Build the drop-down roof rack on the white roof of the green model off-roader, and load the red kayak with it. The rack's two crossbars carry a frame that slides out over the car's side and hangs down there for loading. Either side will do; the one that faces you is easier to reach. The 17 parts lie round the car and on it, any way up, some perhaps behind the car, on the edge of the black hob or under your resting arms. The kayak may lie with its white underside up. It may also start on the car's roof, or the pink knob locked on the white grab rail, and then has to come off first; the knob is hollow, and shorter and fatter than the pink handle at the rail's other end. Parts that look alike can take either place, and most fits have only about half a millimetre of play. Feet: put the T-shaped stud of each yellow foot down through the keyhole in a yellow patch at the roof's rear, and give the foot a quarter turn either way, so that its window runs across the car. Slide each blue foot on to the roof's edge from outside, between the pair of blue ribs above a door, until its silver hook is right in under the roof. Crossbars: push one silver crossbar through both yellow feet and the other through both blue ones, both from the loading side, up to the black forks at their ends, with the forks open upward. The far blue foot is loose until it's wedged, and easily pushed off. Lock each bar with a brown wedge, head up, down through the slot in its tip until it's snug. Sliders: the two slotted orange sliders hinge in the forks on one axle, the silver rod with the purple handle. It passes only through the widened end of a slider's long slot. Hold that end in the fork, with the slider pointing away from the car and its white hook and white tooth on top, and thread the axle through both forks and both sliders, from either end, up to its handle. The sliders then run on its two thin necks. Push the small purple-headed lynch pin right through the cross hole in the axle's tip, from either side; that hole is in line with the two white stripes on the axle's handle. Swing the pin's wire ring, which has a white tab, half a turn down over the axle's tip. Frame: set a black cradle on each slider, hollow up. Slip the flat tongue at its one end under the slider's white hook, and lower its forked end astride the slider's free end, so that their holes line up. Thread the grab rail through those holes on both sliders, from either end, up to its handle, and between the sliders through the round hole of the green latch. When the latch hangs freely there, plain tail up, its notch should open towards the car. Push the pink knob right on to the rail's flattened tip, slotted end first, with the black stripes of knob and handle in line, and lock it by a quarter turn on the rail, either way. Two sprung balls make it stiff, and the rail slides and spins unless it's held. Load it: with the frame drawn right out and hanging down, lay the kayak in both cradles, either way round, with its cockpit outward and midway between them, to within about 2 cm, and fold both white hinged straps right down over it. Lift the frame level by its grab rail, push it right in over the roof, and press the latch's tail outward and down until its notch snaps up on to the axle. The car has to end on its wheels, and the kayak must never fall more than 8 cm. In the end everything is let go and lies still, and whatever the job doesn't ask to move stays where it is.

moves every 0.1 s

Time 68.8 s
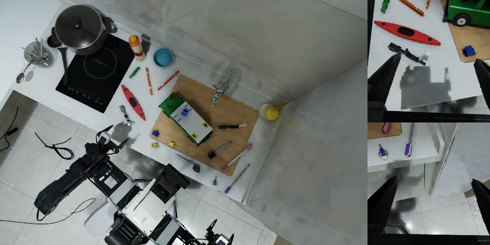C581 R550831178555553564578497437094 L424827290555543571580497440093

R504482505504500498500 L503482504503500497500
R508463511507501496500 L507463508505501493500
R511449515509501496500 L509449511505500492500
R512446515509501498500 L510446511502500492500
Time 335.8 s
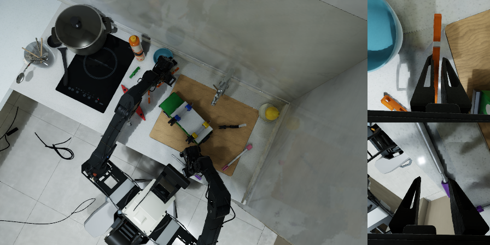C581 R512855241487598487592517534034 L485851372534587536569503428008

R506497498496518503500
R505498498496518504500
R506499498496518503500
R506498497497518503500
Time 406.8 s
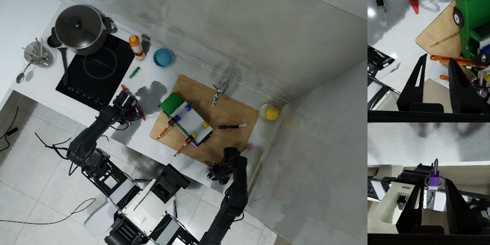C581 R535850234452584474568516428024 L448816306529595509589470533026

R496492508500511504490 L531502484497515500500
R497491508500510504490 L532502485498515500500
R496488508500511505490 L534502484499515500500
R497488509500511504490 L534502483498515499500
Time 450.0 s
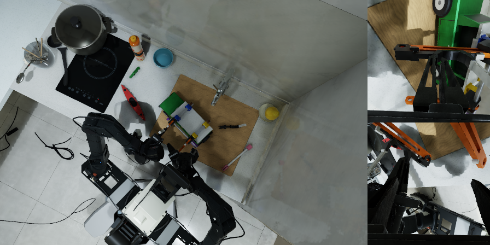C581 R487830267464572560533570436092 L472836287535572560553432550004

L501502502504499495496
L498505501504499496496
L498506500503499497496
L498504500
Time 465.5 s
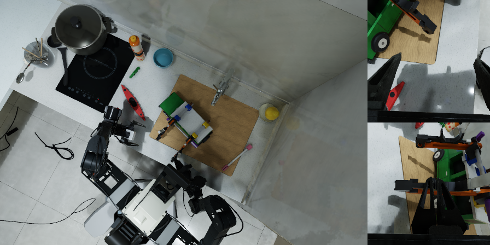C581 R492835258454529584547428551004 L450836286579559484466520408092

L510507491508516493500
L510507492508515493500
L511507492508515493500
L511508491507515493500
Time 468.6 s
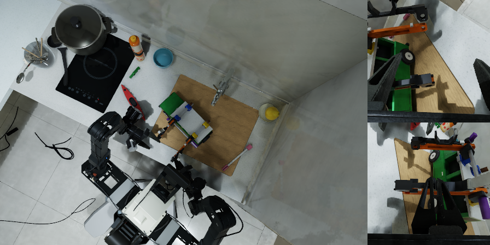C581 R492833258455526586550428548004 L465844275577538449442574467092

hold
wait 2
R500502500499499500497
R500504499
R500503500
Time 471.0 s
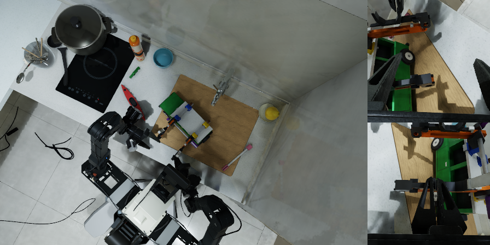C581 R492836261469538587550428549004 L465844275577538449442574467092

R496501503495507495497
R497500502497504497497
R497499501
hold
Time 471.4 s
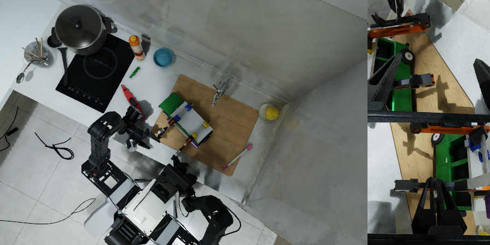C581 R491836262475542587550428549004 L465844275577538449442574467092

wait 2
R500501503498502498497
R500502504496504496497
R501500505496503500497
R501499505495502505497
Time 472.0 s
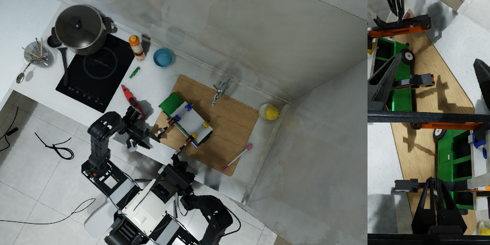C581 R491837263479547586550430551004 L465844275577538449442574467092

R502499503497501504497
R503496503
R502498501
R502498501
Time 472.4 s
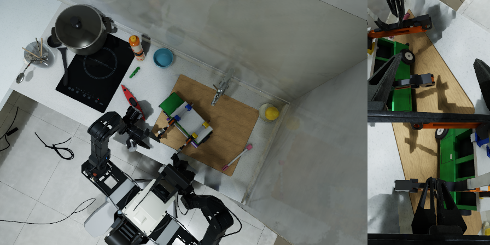C581 R491837263478549584553433553004 L465844275577538449442574467092

R502499501
R502498501
hold
hold
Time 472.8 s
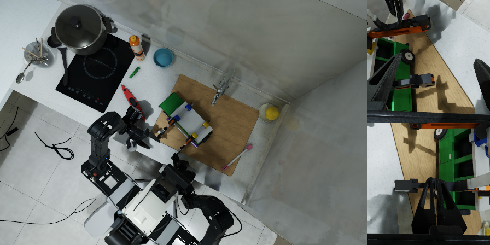C581 R492837263478549585553433552004 L465844275577538449442574467092

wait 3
R500500501500500499497
R500500502501500498497
R501499502
R502498502
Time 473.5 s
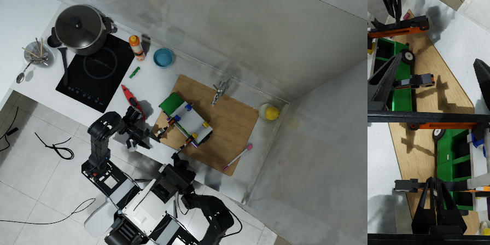C581 R492836264478548585552432552004 L465844275577538449442574467092

R502497502
R502496502
R502498502501500499497
R502501501501500498497
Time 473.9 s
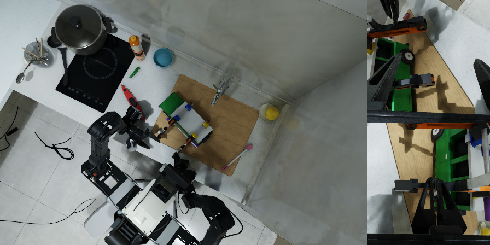C581 R492835265478548585552432552004 L465844275577538449442574467092

R502504500502500496497
R501506500503500496497
R498508498503500496497
R498507498502500497497
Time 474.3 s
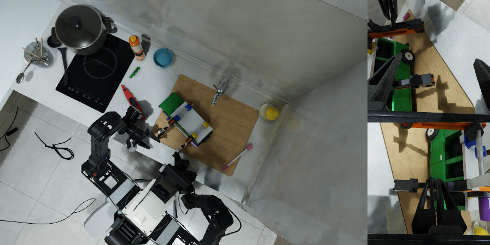C581 R493835266481543588549427547004 L465844275577538449442574467092

R498507497
R498507497
R498507497
R498507497
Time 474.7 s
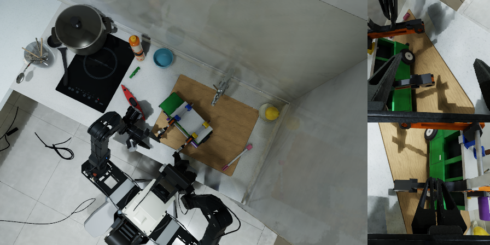C581 R493835266481543588550426546004 L465844275577538449442574467092

R498507497
R499506498
R499505498
R499505498
R499505498
R499504498
R499504498
R499504498
R499504498
R499504499
R499503499
R499503499
R499503499
R499503499
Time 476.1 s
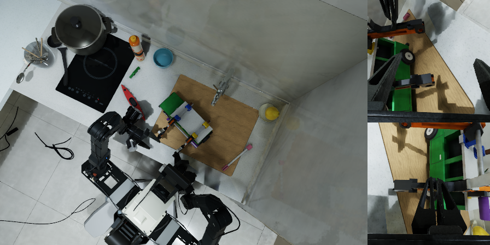C581 R493835266482543589549426546004 L465844275577538449442575467092

R499503499
R499503499
R499503499
R499503499
R499503499
R500501500 L495492512501494503500
R501499501500500500497 L489483523501489507500
R502499501 L492484521502492505500
R502499501500501501514 L491485523503491505500
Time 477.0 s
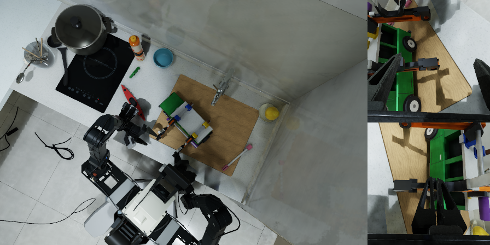C581 R493835266482543588549426546006 L461840281579544457440569460092

R501499501500501501511 L486487528502487508500
R502498501500501500507 L489489523502490505500
R503495502 L488490523502489506500
R502495502 L483490527501486509500
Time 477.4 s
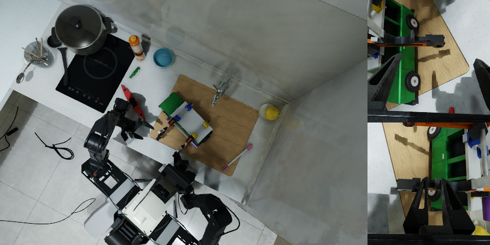C581 R493836265482544588548426547015 L456837291580552469440563451092

R502495502 L487492521502490506500
R502495502 L485492521501489506500
R501495502 L479491524500485508500
R501495502 L485493519500489506500
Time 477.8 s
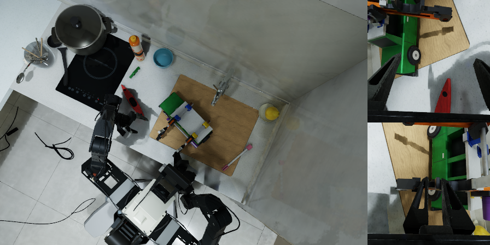C581 R493837265482545588548426547015 L450834298579559482443559443092

R501495502 L484493518500489506500
R501495502 L478491521500485508500
R501495502 L473488524500482509500
R501496502 L472488523500482509500
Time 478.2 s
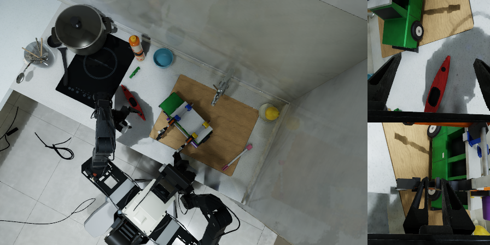C581 R493837265482545588548426547015 L441829307574567498450553432092

R500497502 L471488521499481508500
R500497501 L471487518500481508500
R500497501 L472487515499480508500
L472486514500481507500
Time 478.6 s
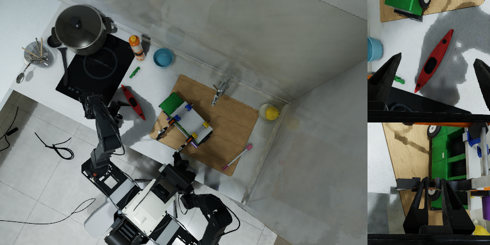C581 R493837265482545588548426547015 L431825312566574513462548421092

L473486511500481506500
L473487510499480506500
L475487507500480506500
L476486505501481506500
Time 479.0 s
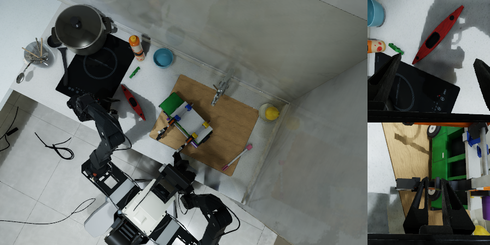C581 R493836265482545588548426547015 L420819316552580531482546413092

L478487503500480505500
L479488502501480505500
L481489500501481505500
L483490498501481505500
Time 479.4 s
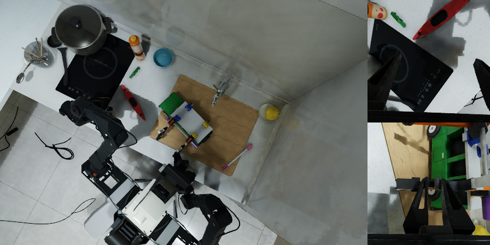C581 R493836265482545588548426547015 L413815317539582542500545411092

L484492498502481505500
L485494497503481505500
L488502496503482505500
L490508495503482505500
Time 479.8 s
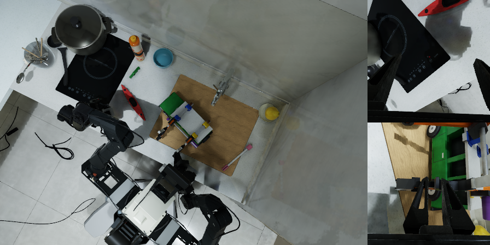C581 R493836265482545588548426547015 L406814316520583553527547416092

R501496490 L496506496502492505500
R503491481500499501500 L501502497502500504500
R510488477498504504520
R519488480496510507520
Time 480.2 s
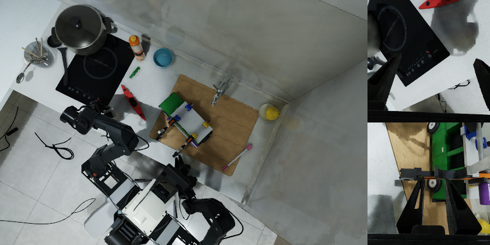C581 R496834259485546588554430546028 L405815315515582554529549418092

R522493489496513508511
R523499496496514508500
R522505498495514508500
R523507498495515508500
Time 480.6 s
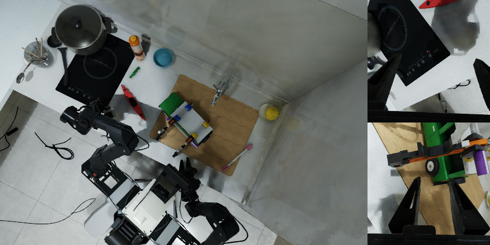C581 R503833257494549587569439539034 L405815315515582555529549418092

R523508497495515508500
R522510496495515508500
R522510496496515508500
R522510496497515508500
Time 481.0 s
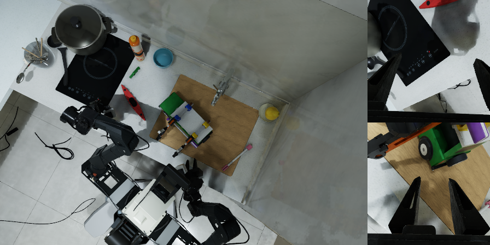C581 R513837256507554584586454522034 L405815315515582555529549418092

R523510495497515507500
R522510494497515507500
R522510494498516507500
R522510494498516507500
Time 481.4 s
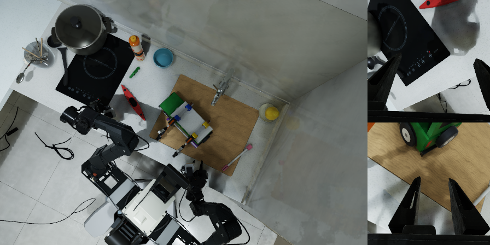C581 R521840254519558579594465503034 L405815315515582555529549418092

R522511493498516507500
R522511492499516506500
R522511492500516506500
R521511491500516506500
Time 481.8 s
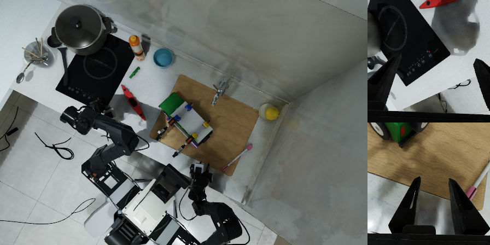C581 R529844252529560574595475483034 L405815315515582555529549418092

R521511491500517505500
R520512490500517505500
R520513490501516505500
R520514489501516505500
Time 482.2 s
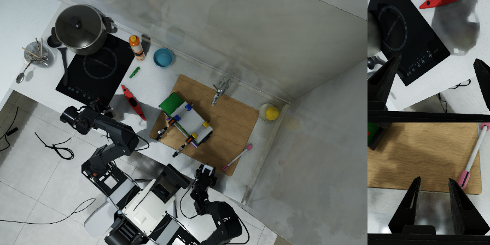C581 R538847248542562566589486456034 L405815315515582555529549418092

R520514488501516505500
R520514488502516504500
R518513489502515503500
R515513490501513503500
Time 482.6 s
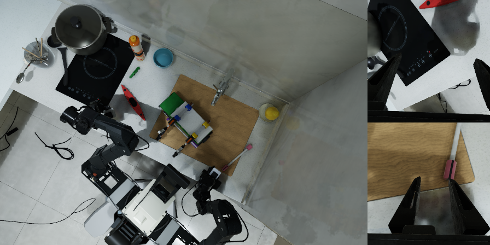C581 R546852245552562558577495437034 L405815315515582555529549418092

R512511491501510502500
R507508494500505501500
R505508495499504501500
R505508495500505501500
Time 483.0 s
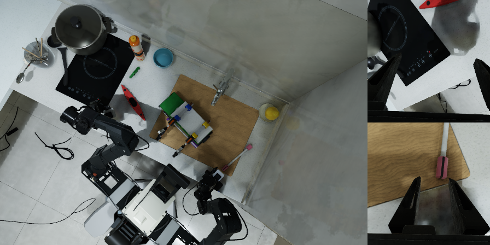C581 R548854243555562555572498430034 L405815315515582555529549418092

R505508495500504500500
R505508495500504500500
R505508495500505501500
R505508495500505501500
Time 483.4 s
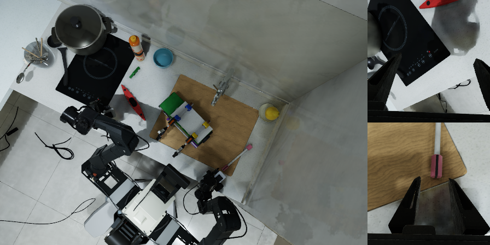C581 R551856242558562552566501425034 L405815315515582555529549418092

R503506496
R501505497
R500503498
R501502498
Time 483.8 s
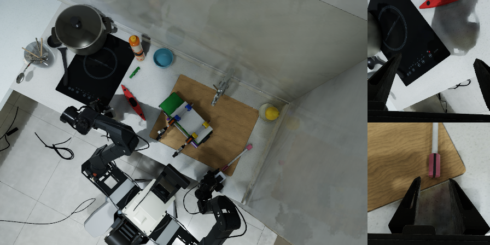C581 R551857241559562551565501424034 L405815315515582555529549418092

R501502499
R501502499
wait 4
R504506504
R508511508500499499500
R509512510
R507510509
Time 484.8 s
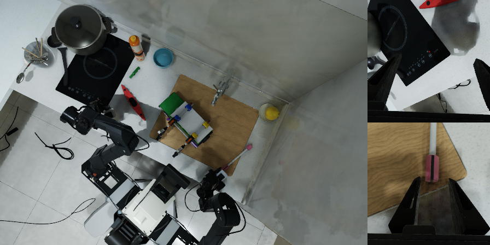C581 R554861243559562551566499424034 L405815315515582555529549418092

R506507508
R505506506
R504505506
R503503505
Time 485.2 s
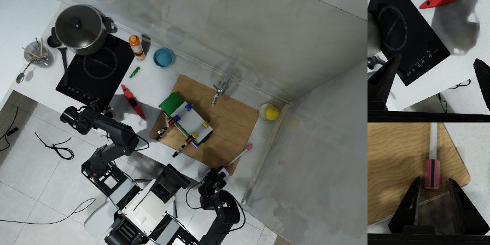C581 R556863244560563550565499424034 L405815315515582555529549418092

R503503505
R504504505
R503504505
R502501504501500500466
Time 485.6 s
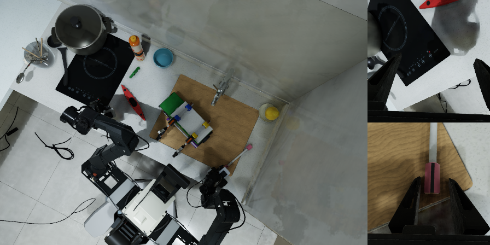C581 R558865245560562551565499424027 L405815315515582555529549418092

R500500503501500500466
R499500502500500500481
R499500502500499500484
R499500502500499500484
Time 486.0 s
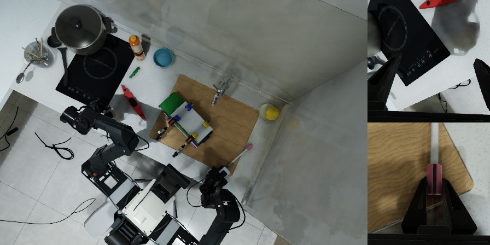C581 R558865246560562551565499424017 L405815315515582555529549418092

R499499501500500500484
hold
hold
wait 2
R498490499 L509492510501505498460
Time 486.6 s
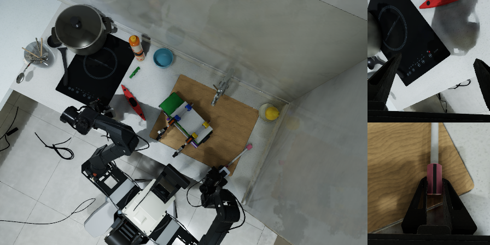C581 R558865246560562551565499424017 L405815315515582555529549418092

R497480497 L518485521503511495460
R498481498 L514488517502510497464
R496473501504494498490 L515493514502512497483
R492466501504487495490 L520492517504515494494
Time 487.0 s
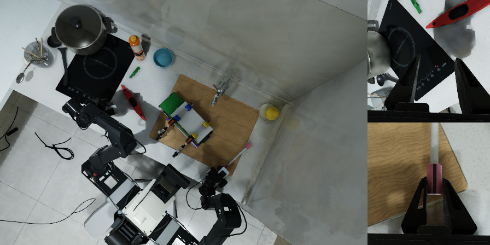C581 R555857246558561554570496429017 L413810322529578555518552417041

R490465500505484494490 L524493518504518493500
R491469500505484494490 L524496516504518494500
R491475499504484494490 L526497513504519494500
R491476499504484494490 L527498511504519493500
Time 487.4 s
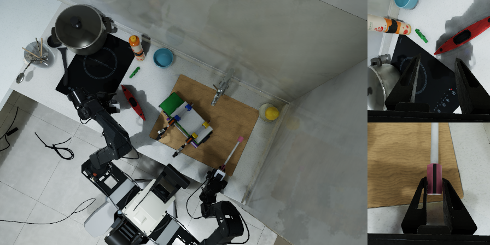C581 R551847246548553570585491448017 L423808328549571550501557418041

R492477499504484494490 L527499509504518493500
R492478499505485494490 L528500507504518494500
R493478499505485494490 L530500504504519494500
R492480499504484494490 L531500502505519493500
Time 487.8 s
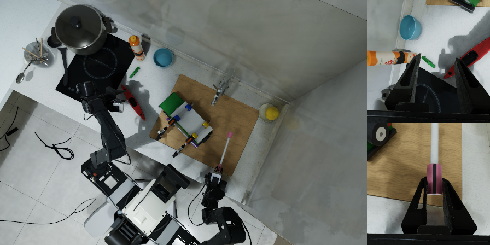C581 R546839247533546582594485470017 L434807331566563540487563423041

R493479498504485494490 L531500500504519493500
R493480498503485494490 L531501497504519494500
R493480499504484494490 L531501496504519494500
R493479500505485494490 L531502495504519493500
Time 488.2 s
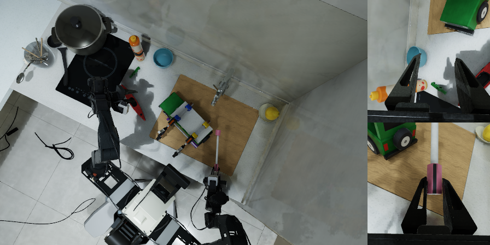C581 R542833247516541590597477493017 L446807330580555525473570434041

R494480500504485493490 L532502493503518493500
R493481500504484494490 L532502491503518494500
R494480500505485494490 L532501488504518494500
R495479500505486493490 L532500487505518494500
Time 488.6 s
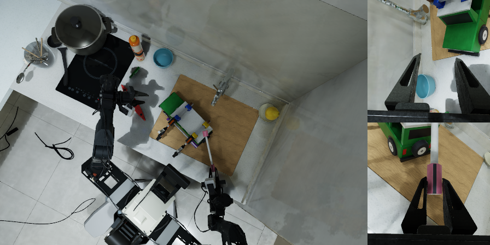C581 R538828246499538593594470514017 L457807327588547509465576445041

R494481500504485493490 L532499483504519494500
R494481501505484494490 L531499481503519493500
R494482501505485494490 L530499479502518494500
R495484501504486493490 L530499476503518494500
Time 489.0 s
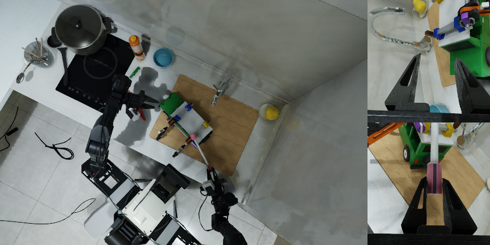C581 R533822246477535591583459537017 L471806318591539486459583463041

R498488501503492496490 L519499485501511496500
R498489501503492497490 L517499483501511497500
R493489500503487495490 L521498477503514496500
R497491501503491496490 L517497482501511496500
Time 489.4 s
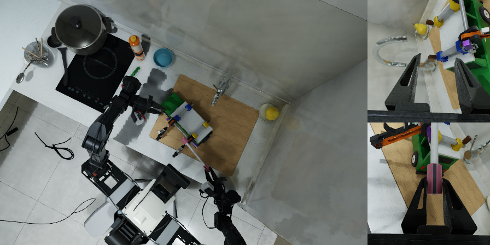C581 R530820246465534587574453548017 L478805310590534472459587473041

R497493502503491496490 L516497480501511496500
R494497501503487495490 L518497474502514496500
R496498501502491497490 L515497477501511497500
L514498476501511497500
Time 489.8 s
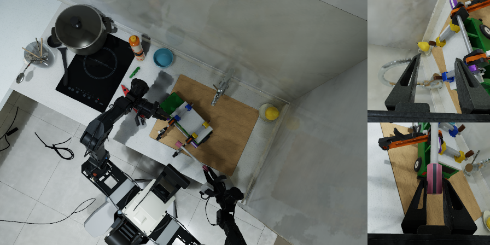C581 R528818246456533583565448555017 L484803303587531461460590482041

L515497470503514496500
L513497473501512497500
L510498475500510497500
L507500475501510497500
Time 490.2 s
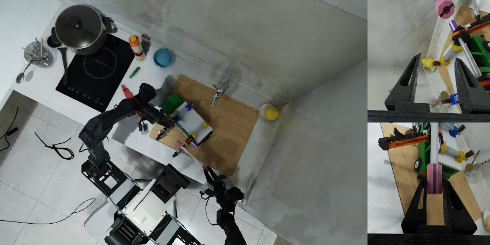C581 R528818247456533583565448555017 L488802293581528449463592492041

L506500476501509498500
L505501480501507499500
L504501486500505499500
L502502488500504499500
